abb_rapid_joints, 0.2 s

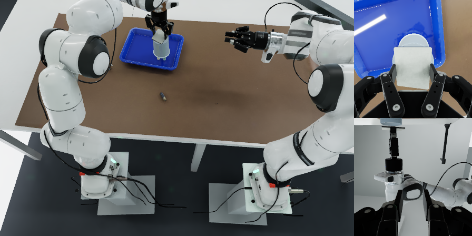R joints 6 -3 -9 -135 93 92 46, 495 -154 309, 9 100 0, -100 9 -1, 30. L joints -15 18 -14 -92 6 110 -7, 603 159 187, -2 1 -100, -35 -94 0, 62. Camera -293 27 1073, 44 2 -90, 6 -100 1
T_ROB_R: MoveAbsJ [6.3,-2.7,-8.6,-135.1,92.8,91.9,46.1], vmax, fine, tool0;
T_ROB_R: g_MoveTo 30.3;
T_ROB_L: MoveAbsJ [-14.6,18.4,-14.4,-92.0,5.8,110.2,-6.6], vmax, fine, tool0;
T_ROB_L: g_MoveTo 62.2;

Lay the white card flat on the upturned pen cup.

T_ROB_L: MoveAbsJ [-14.5,18.5,-14.4,-92.5,5.7,111.2,-6.7], vmax, fine, tool0;
T_ROB_L: g_MoveTo 22.2;
